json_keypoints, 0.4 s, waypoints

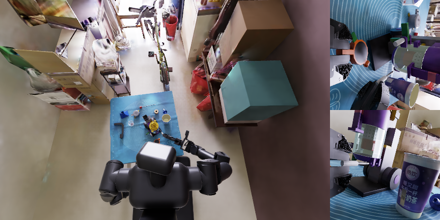R 303 -23 77, 46 88 -9, 19 -20 -96, 10. L 202 40 62, 85 10 -52, 20 -97 14, 10. Camera 74 -34 1341, 35 0 -94, -2 -100 -1
{"right": {"points": [248.6, -128.8, 87.7, 300.6, -19.7, 91.4, 306.3, -25.7, 62.3]}, "left": {"points": [100.7, 28.3, 124.9, 205.3, 25.9, 64.2, 199.2, 55.0, 60.0]}}

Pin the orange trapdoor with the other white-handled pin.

{"right": {"points": [248.3, -126.8, 88.5, 300.9, -18.5, 87.3, 304.7, -22.4, 68.1]}, "left": {"points": [96.7, 24.2, 101.4, 206.2, 15.1, 52.0, 206.5, 35.1, 53.0]}}
